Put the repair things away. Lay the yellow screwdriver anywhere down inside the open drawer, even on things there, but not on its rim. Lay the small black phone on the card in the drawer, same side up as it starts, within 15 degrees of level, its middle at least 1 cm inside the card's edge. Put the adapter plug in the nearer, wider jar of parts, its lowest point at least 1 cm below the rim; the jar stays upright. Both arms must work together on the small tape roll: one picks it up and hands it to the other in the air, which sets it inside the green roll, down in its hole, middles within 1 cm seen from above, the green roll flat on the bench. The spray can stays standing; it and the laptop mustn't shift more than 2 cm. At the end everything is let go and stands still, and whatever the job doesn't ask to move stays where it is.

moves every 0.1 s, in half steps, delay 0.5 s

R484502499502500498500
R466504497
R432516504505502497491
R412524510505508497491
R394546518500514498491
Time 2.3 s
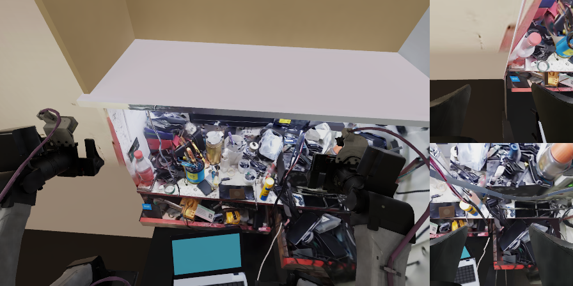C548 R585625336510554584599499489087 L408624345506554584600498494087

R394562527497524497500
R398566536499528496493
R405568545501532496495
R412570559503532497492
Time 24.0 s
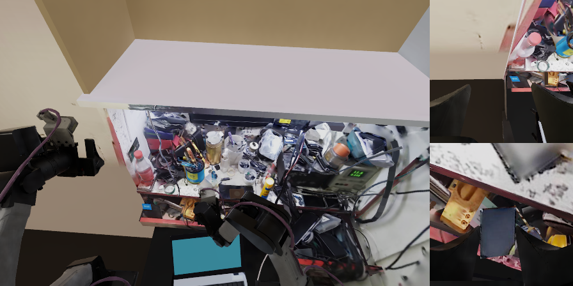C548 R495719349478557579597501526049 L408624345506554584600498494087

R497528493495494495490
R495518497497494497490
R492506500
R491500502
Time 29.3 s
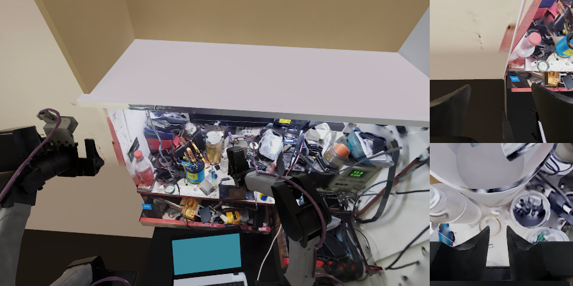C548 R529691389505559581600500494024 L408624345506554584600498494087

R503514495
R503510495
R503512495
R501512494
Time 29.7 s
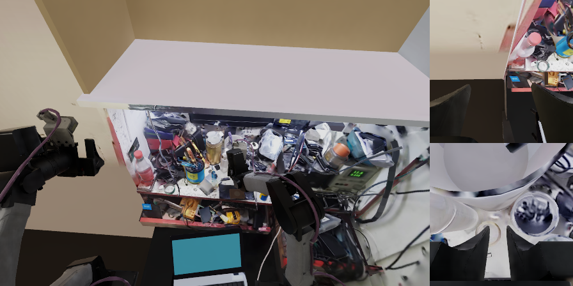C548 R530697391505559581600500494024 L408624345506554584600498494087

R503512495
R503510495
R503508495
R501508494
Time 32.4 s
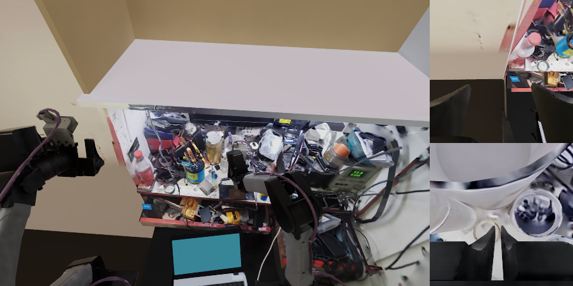C548 R530699391505559580600500494008 L408624345506554584600498495087

R410366444500468537494 L576538481497484446495
R393414445483476560494 L574540481495482446493
R380446448469486579494 L573540483495482446500
R377470443452498590494 L571540484493480445494
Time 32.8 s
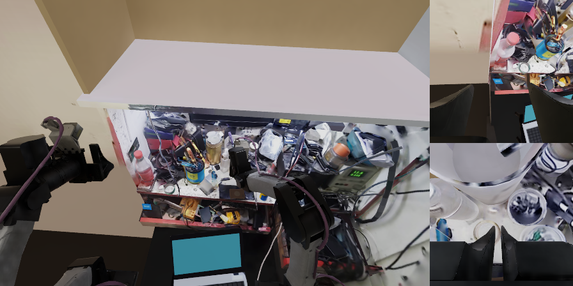C548 R530688386502560580600500497008 L419626342516549586598483491077

R376480437441506596494 L568542486491480447500
R381470436433512594494 L566540487493478447494
R388464429423514592494 L564540489493476447495
R400444432418518587494 L561546490490476449493
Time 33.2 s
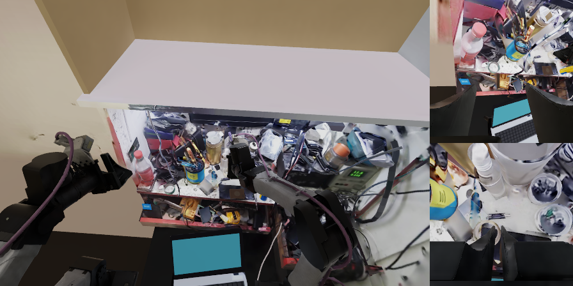C548 R521678375483567573599515509007 L435631338529542586590459490069

R408428433417520583494 L560552496490474451495
R417416437412520576494 L555550499491476457500
R427412440407520570494 L553548503492476461500
R438408446403520563494 L542548513491478474500
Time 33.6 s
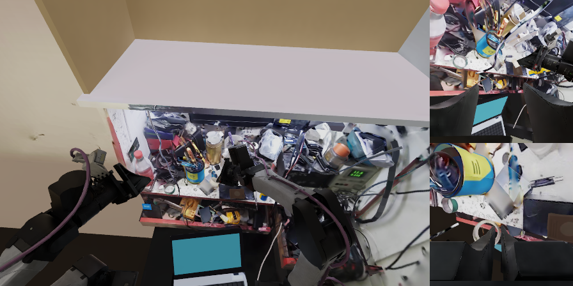C548 R507681363458575550585552493007 L450636334539533586576435491062

R449404450400518558494 L535548520493480484500
R460406457401518553494 L526542524493484492500
R469414461405516545494 L524540521496488499500
R478430469421512534494 L515532517498490502500
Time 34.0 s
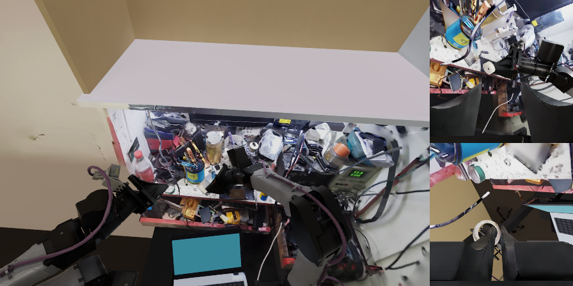C548 R497678352438574526563567461007 L463641331544525586558419494056

R487450473435508527494 L510528510498492502500
R494466482457504518494 L501522506498494502500
R496478489473502511494 L495514505
R499484496486502507494 L493512503
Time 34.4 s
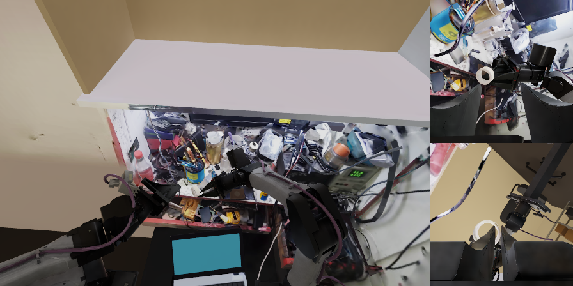C548 R489669340420560496539546420007 L473646334542522588547412499056

R500486498491500506494 L493512503
R500488498495500505494 L493512503
R500488498495500505494 L493512503
R500490500 L493510503
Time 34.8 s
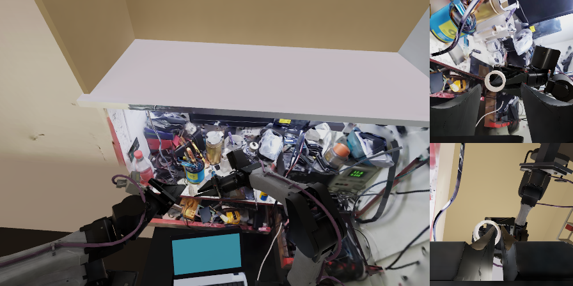C548 R487663337414548484531525408007 L476649335541523588548412501056

R500492500 L496506501
R500496500 L498504502
hold
hold
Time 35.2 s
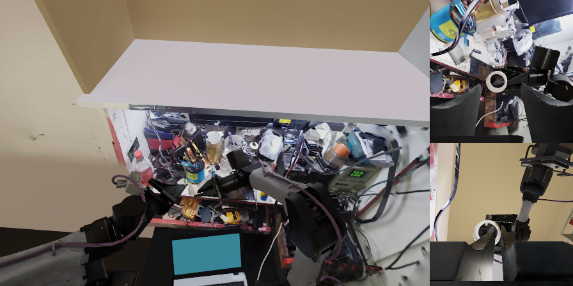C548 R487663336413546483530522407007 L476650336540523589548412502056

hold
hold
hold
L506502501
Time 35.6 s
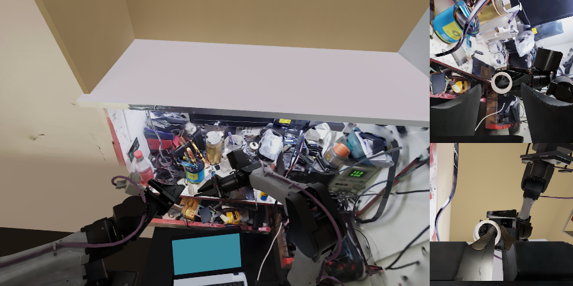C548 R487662336412545482530520407007 L475651336539524589548412502056

L511506504503500497500
L523514509503500495500
L532522511503502495500
L534524511501502496500
L530520511500502498500
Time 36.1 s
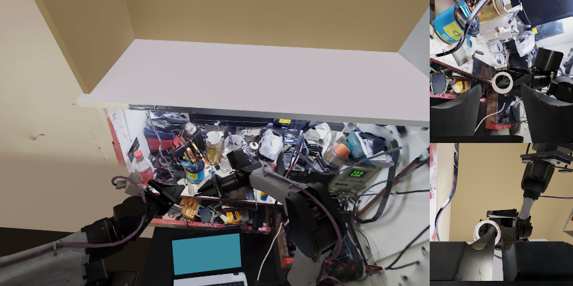C548 R487662336412545482530521407007 L475651336539524589548412502056

L521516507
L514514503
L506508499
L504506499
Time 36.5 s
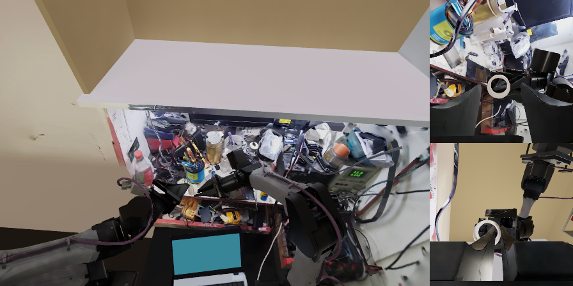C548 R487662336412545482530521407007 L479652338540519590544410500056

hold
hold
hold
hold
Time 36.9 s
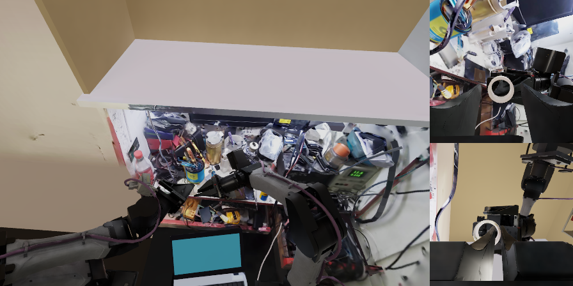C548 R487662336412545482530521407007 L482655340540519590543410499056

L500500498498500500460
L500500498498500500460
L500498500500500500462
L500500500500500502465
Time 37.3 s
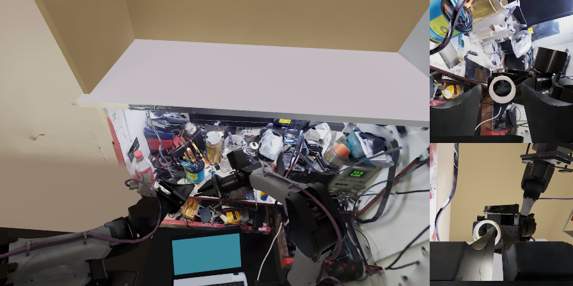C548 R487662336412545482530521407007 L483655340540519590543410499056

L500500500500500502465
L500500500500500502465
R500496500502500500514
R500496500502500500514
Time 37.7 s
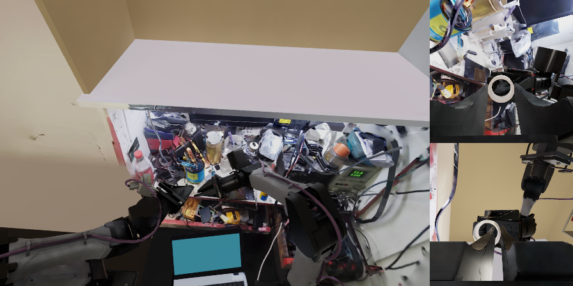C548 R487662336412545482530521407007 L483655339540519590543410499036

R500496500502500500511
R500494500 L502492500
R500494500 L502492500
R500496500 L502492500
R507482497505500503500 L493476494503500495490
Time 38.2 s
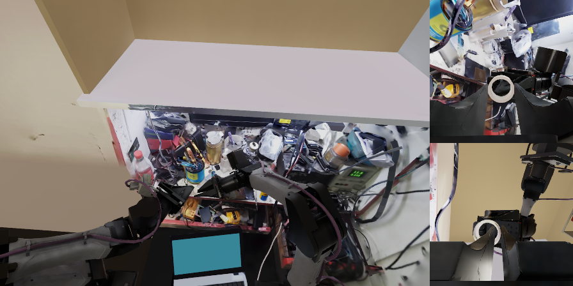C548 R487662336412545482530520407009 L483655339540519589543410500036

R515470495507500504500 L482458488506500491490
R529458500511498504500 L466466489507504504490
R538460504511498504500 L450486494508506518490
R540484513520492504500 L439530510508512547490
R537496516528486504500 L430564524510518570490
R529508518551474503500 L422608529504530595490
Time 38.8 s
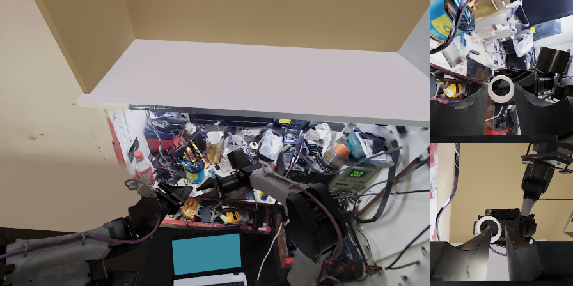C548 R487661336412545483529522407020 L482655339540520590544410500036

R520520521571464503500 L418632528502542609490
R515534526586456500505 L412628520501554611490
R515546528593452497505 L404622510502564609490
R519554535597448494500 L423596514501566594490
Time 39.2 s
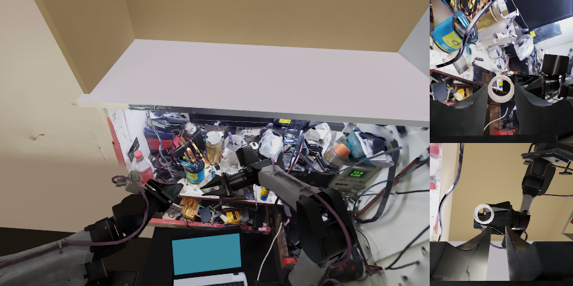C548 R493657336412545485528524407020 L474651339538519591550414497036

R521560537600446492500 L446580523501566580490
R526564542600444492500 L494556550501556555490
R527566545598442490500 L528522580507542534490
R530568549598440490500 L556502594511528515490
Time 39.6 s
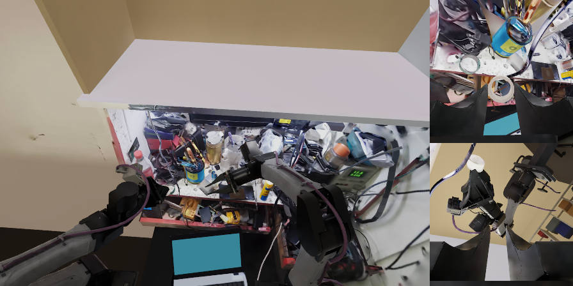C548 R498657339413548486541554426023 L455670347531541586589455489036

R532568552597438488500 L557504586509516504490
R535566556595436487505 L549514557504508499490
R536564561593436485505 L541516537503504497490
R535562565591432485505 L528510520
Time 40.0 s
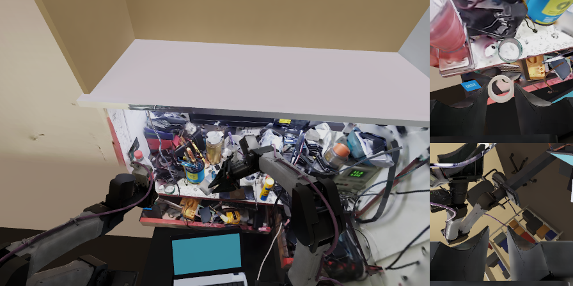C548 R501662343417554490555579472024 L445685352532559575594492466036

R537560567589430484500 L519504514
R536558571587428484500 L512496513
R536558571587428484500 L508494512
R536552573586426481500 L506494511
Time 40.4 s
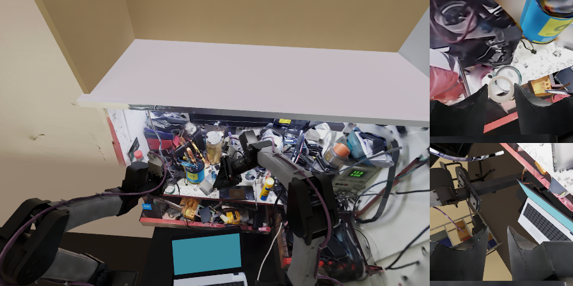C548 R505669350421561494557577528028 L453688364535558573591498458036

R533550575582424481500 L506494511
R531548576578424480500 L506494511
R529550574574424479500 L506494511
R524560558557436481500 L504496509
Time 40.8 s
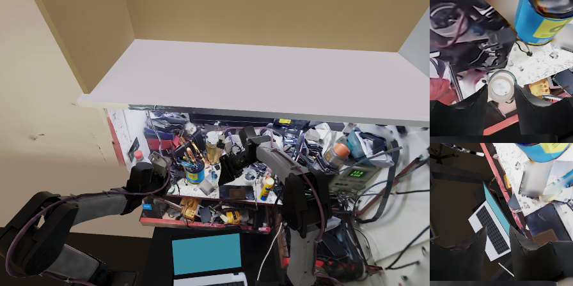C548 R510674359426567497543551575031 L455690364536558573590498456036

R521568547545448483500 L505494507
R515572528523466487500 L503496505
R511570517508480490500
R509558506499490494500
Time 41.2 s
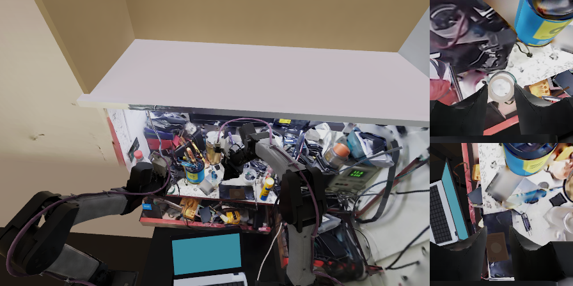C548 R514678369431572501513511599031 L455690365537558573590498456036

R507546504497494495500
R506538501495498495500
R504538499493498494500
R505538497493500494500
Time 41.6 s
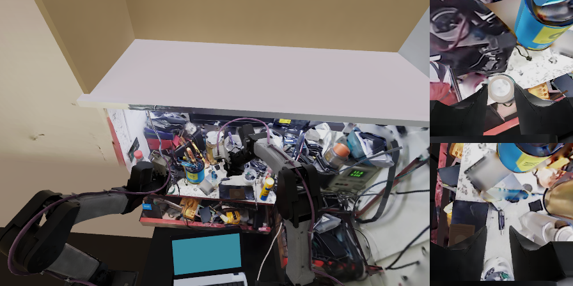C548 R516684375435576501489489599031 L456689366537557574590497457036

R504536499493500494500
R502530498495500497500
R502518498
R500506500
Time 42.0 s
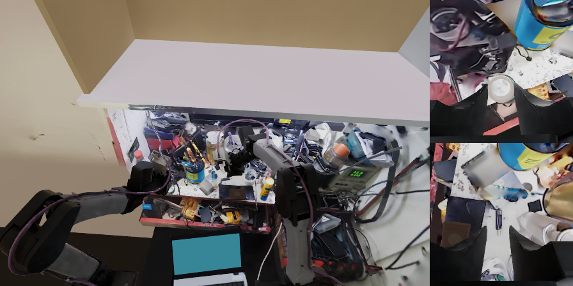C548 R517686376435576501485486598031 L456689366537557574590497457036

hold
hold
hold
L502498500
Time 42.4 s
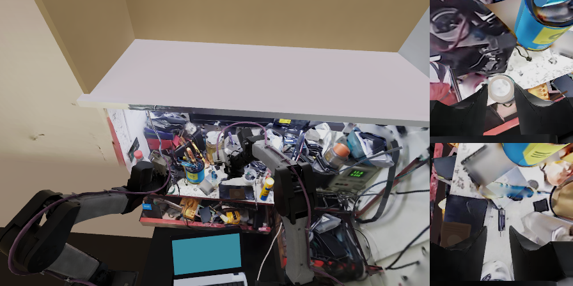C548 R517690375437577499485489598031 L456689366537557574590497457036

L504498501502502500490
L506500499
L505506497
L501520494495502503490
L496530491491500504490
L494536491489500506490
L496532491491500504490
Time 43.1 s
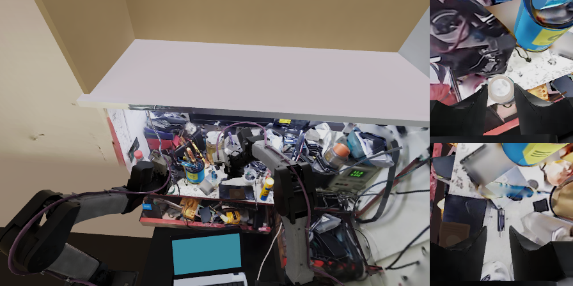C548 R517691376437577499484489598031 L456689366537556574590497457036

L496526491493500505490
L495520493493500503490
L497512493
L497508495
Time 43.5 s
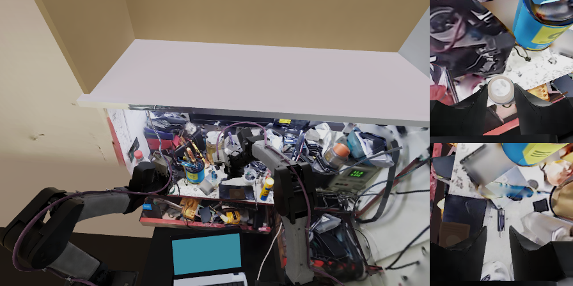C548 R517691376437577499484489598031 L457691366537558573590497457036

L497506495
L497506495
L497506495
L499506496
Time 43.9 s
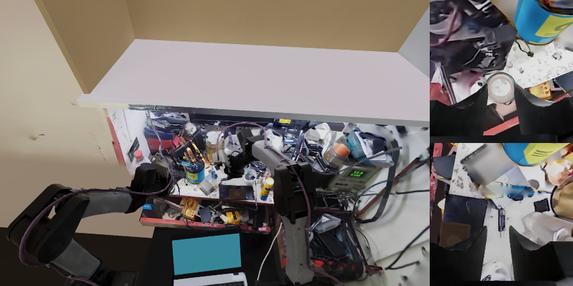C548 R517691375437577499484489598031 L457695365536560571590497457036

L499504496
L499504496
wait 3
L500500498500500500514
L500500498500500500508
